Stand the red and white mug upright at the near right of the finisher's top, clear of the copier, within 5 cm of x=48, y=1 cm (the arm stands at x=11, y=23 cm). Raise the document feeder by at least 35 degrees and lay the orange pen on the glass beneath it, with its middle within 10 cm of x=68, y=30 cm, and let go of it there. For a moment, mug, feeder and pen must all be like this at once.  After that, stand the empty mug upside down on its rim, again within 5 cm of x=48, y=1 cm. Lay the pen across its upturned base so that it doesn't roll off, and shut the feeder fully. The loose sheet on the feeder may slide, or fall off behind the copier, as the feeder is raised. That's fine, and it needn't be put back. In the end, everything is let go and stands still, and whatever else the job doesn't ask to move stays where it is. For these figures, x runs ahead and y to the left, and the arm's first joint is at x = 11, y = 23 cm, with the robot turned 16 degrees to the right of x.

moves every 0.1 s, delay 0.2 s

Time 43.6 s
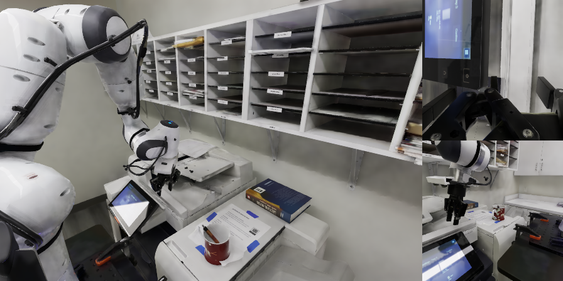C520 R445636451481597518571500570052e432484372

R501522511
R501522510
R501521510
R502520509
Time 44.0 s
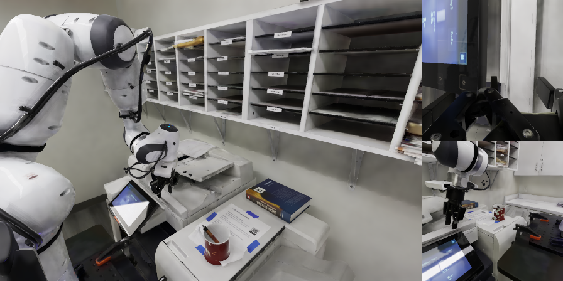C520 R444639452481597518572501569052e432486375

R502519509
R502519508
R502517508
R503515507
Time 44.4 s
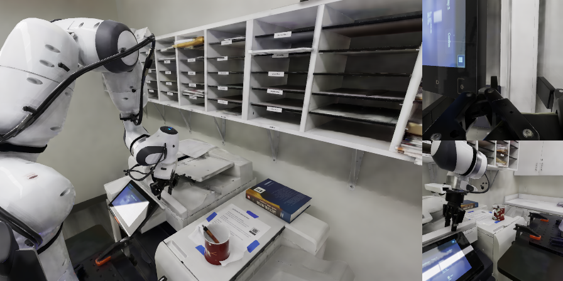C520 R444641453482597518572501569052e433488377

R503513507
R504511506
R503511506500500499460
R503511506500500499460
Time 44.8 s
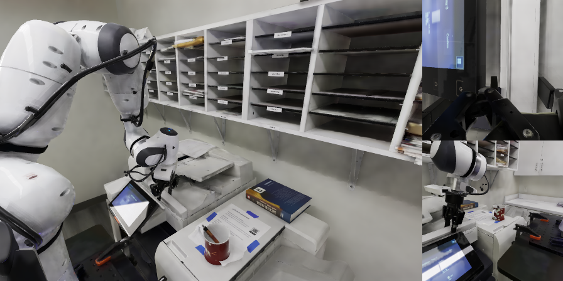C520 R444642453482597518572501569052e433489378

R503510505500500499460
R501509503500500500460
R498508499499500501469
R498505497499500501469
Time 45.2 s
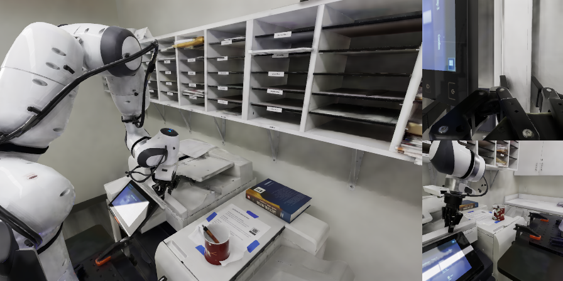C520 R445643455483597520573499568031e434490379

R498505497499500501469
R498505497
R498505497
R498505497
R498505497
R498505497
R498505497
R498505497
R498505497
R498505497
R498505497
R498505497
R498505497
R498505497
R498505497
R498505497
R498505497
R498505497
R499494499497500502490
R501483500496500503490
R502467501494500506490
R503452502492500507490
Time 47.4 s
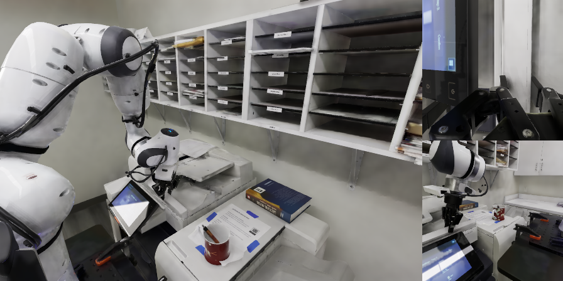C520 R445643455482596519573500568031e434490378

R505437504492500507490
R508424506492501507490
R507429506495501505490
R509424509496501504490
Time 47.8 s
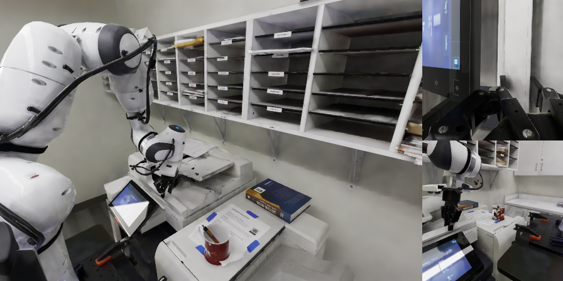C520 R445640455474596511571511569031e434489378

R512421510496501504490
R511430510497501502490
R513425512496501503490
R516421514496501503490
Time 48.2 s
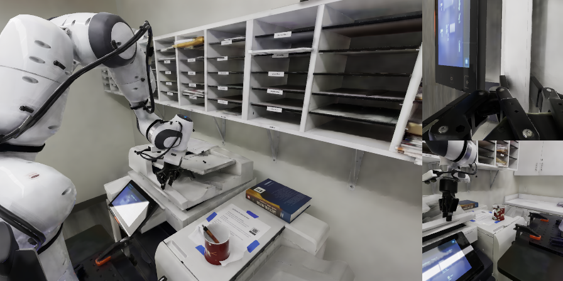C520 R446628456467594505570521568031e433486374

R514429513497501502490
R517425516497501502490
R520421518497501502490
R518429517
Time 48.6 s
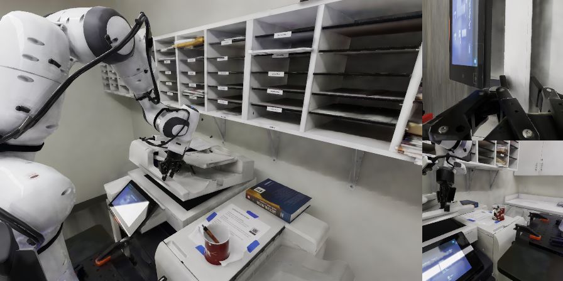C520 R448620457462592500569528567031e434484372

R520429518498502500490
R521430519498502500490
R518441517
R514452514501502497490
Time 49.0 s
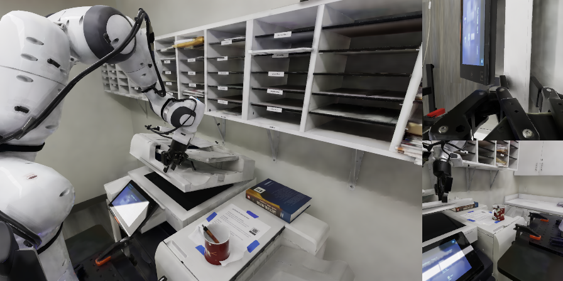C520 R450610459457590495567536565031e435484371

R512461512502502496490
R510467510503501495490
R509469509503501494490
R509470509503501494490
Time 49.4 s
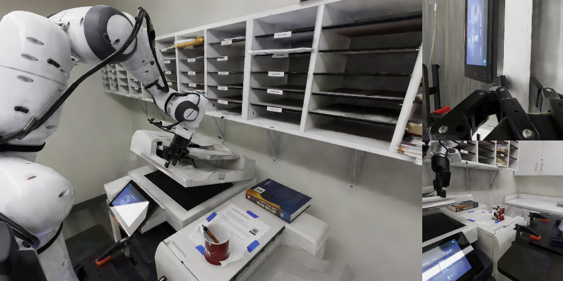C520 R451607460455589494566537565031e436484371

R509470509503501494519
R509470509503501494519
R509470509503501494519
R508472506502501495513
R504483498500502496500
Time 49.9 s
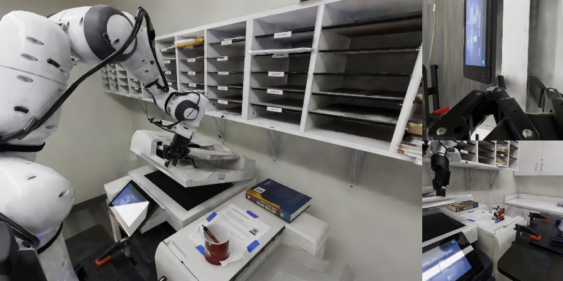C520 R452605462456590496567536566040e435484371

R501495492498501498500
R500504490497501499500
R499508490497500500500
R499507493
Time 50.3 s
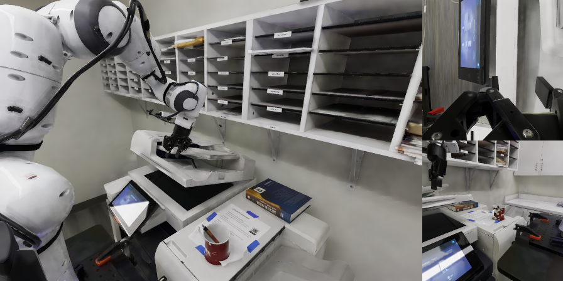C520 R453597465460592499569531566050e434482368

R499504497
hold
hold
R500499502
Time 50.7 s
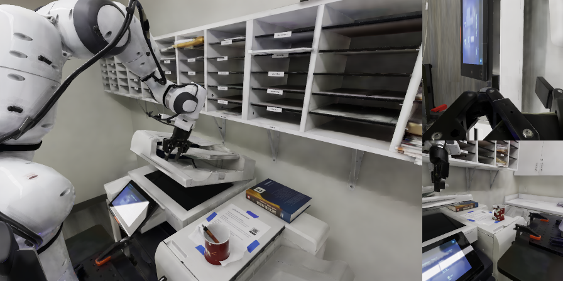C520 R453599462460592497569532565050e434481368

R501499502
R501499502
R501499502
R501499502
R501499502
R501499502
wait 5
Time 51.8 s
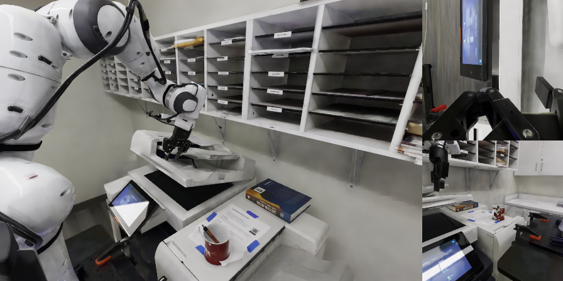C520 R453599463460592497569532565050e433481368

R499500497500497498460
R498498494500495495460
R496495487500489489460
R493492482500485484462
R490491478501482481471
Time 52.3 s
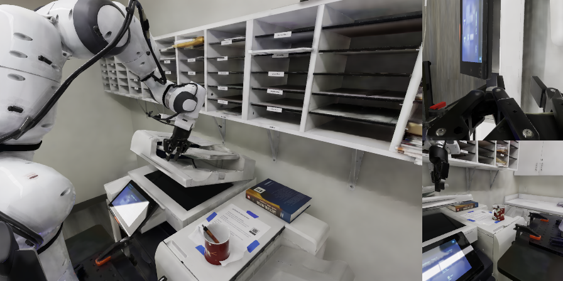C520 R453599461463593494567530568029e432481367

R488491475502482480481
R487494472503482480490
R487497470503482480500
R487499470503482480500
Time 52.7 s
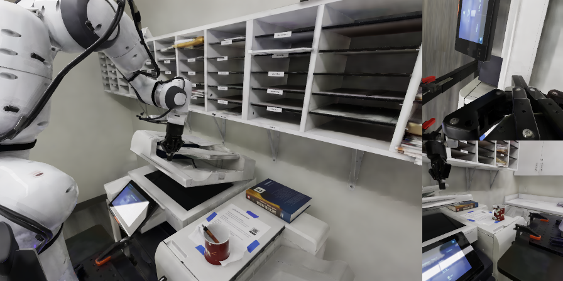C520 R452597458480597488558522579000e428478364

R487500470504481480500
R487502472504481480500
R487503473504481481500
R489509477504480482500
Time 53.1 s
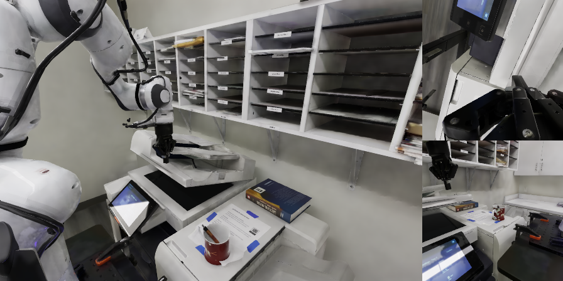C520 R450597451504599486545511589000e423474358

R492514480504480482500
R495520484504480482500
R496524487503480483500
R496526489503479483500
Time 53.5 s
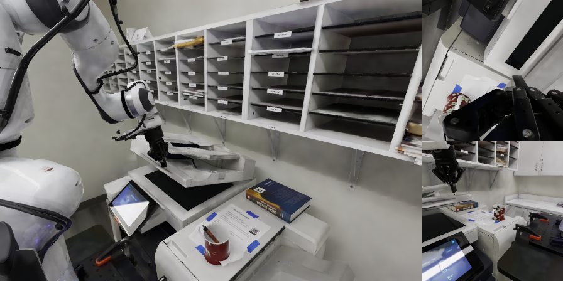C520 R450601445530595490525502597000e420472353

R495528491502479484500
R494530492502479485500
R493532493502479485500
R498535496501480486500
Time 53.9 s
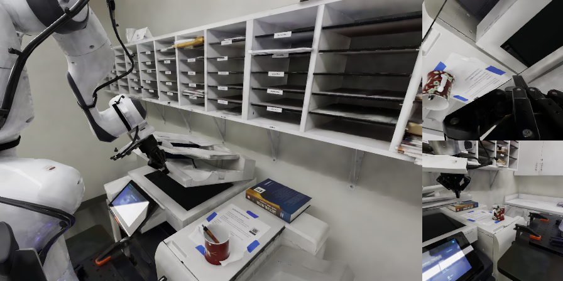C520 R453606443549587497508499600000e419472354

R503538498501480487500
R510537501500483490500
R514535502500485492500
R514515505499489495500
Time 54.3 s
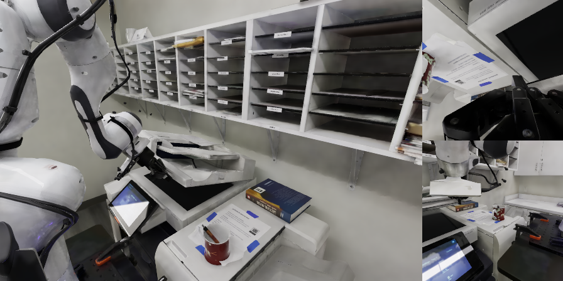C520 R456615442566575510486499599000e418475360

R519496509499493498500
R524474515500497500500
R529457519
R534441524
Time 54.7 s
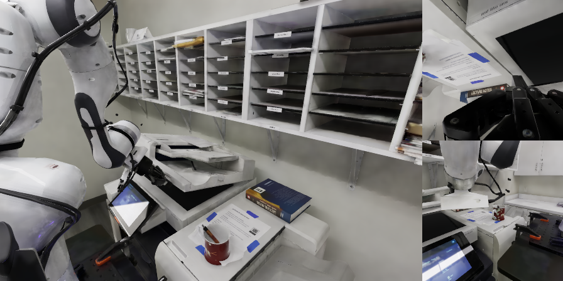C520 R456619441568572514479500598000e418476363

R539428529501497499500
R500500500500500500500
R500500500
R498508498
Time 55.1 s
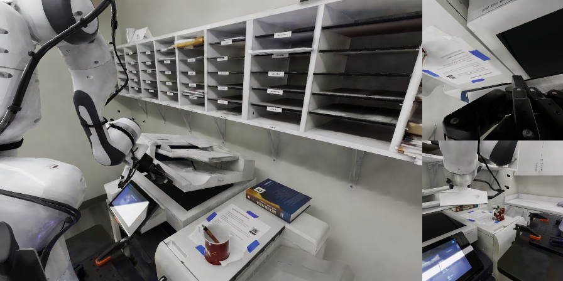C520 R457616442567573513480501598000e418475362

R498508498
R498508498
R498508498
R498508498
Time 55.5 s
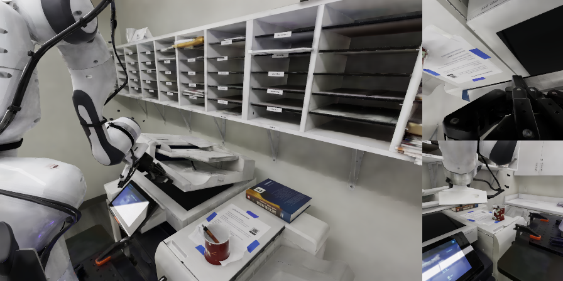C520 R457616442568572513481500598000e418475362

R498507498
R498506499
R498504499
R498501500
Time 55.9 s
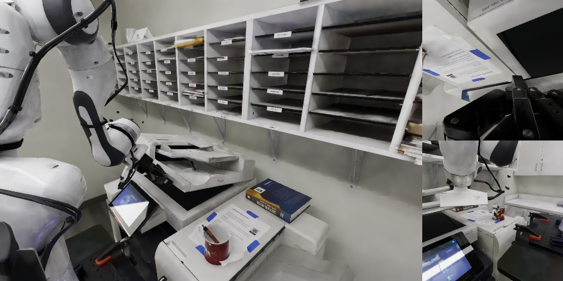C520 R457617441568572513480501598000e418476362

R498500501
R498499502
R498499502
R493505497501498501500
R489511493501496501500
R488521493501496500500
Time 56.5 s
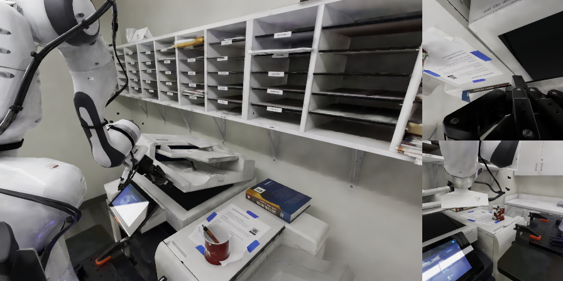C520 R457618441568572513480501598000e418476363

R489527492
R490527493
R493524498
R497518503
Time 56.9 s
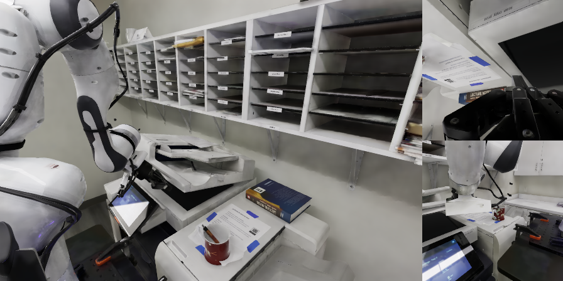C520 R456625439568571516477501597000e418478367

R499513507
R499510507
R499507506
R499506506
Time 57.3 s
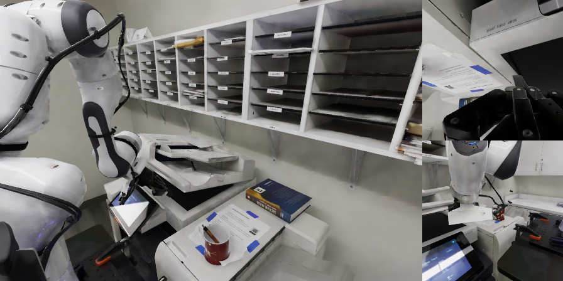C520 R457630439568571516476501597000e418481372

R500504506
R501504507
R500502505
R498501504
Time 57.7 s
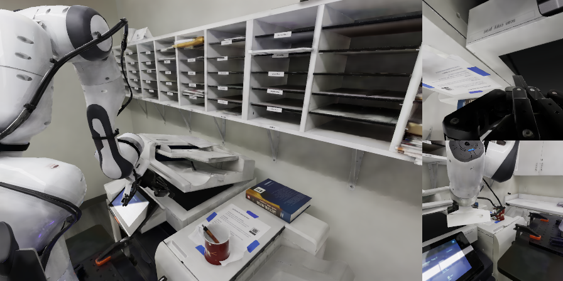C520 R458632440569571516476501597000e419483374

R496500502
R494500502
R494499501
R494499501
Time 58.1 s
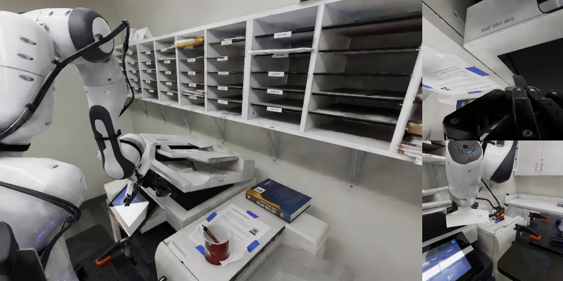C520 R459633441569571516476501597000e419484375

R495499501
R496498500
R497498500
R498498499
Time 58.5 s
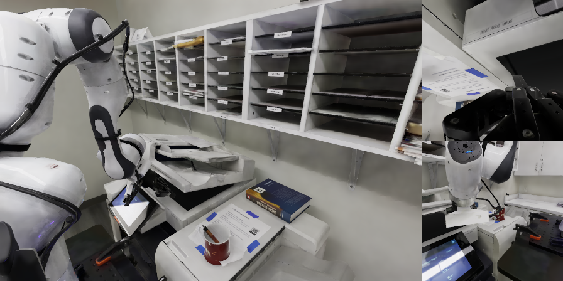C520 R458633442568572516476501597000e419484375

R498498499
R499497499
R500497499
R500497499
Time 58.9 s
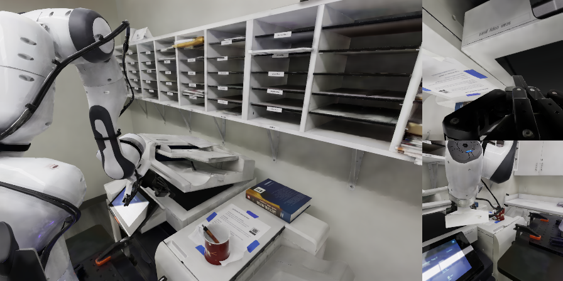C520 R457633442567572516476501597000e419484375

R500498498
R500499498
R500499497
R500500497
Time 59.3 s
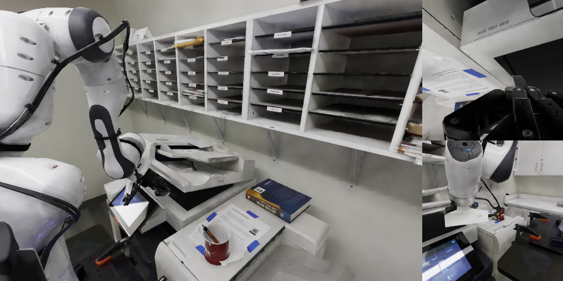C520 R457632442567572517476500597000e419483374

R502490498
R504481499
R508465502
R510453503498501500500
R513445506
R515439509
R520435514
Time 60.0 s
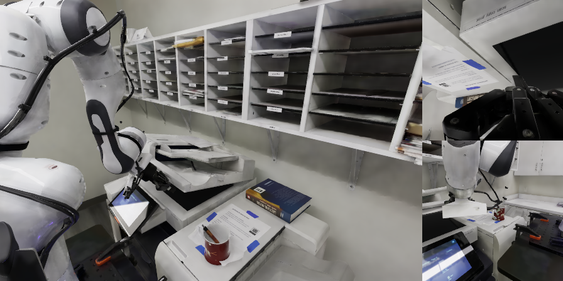C520 R459624443566573515478500597000e420479368

R528426522501498497500
R528434523502498495500
R532429527503498495500
R535426530503499495500
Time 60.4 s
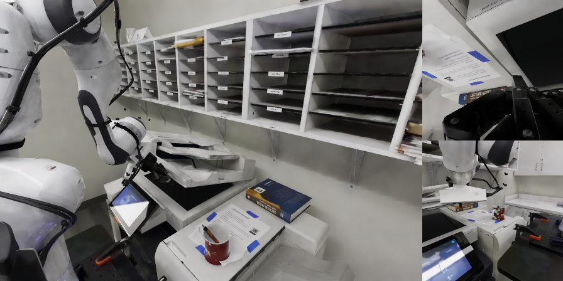C520 R459614443564576513478502597000e420475360

R533436527502499494500
R537431531502499494500
R533442528502499493500
R537437531502500493500
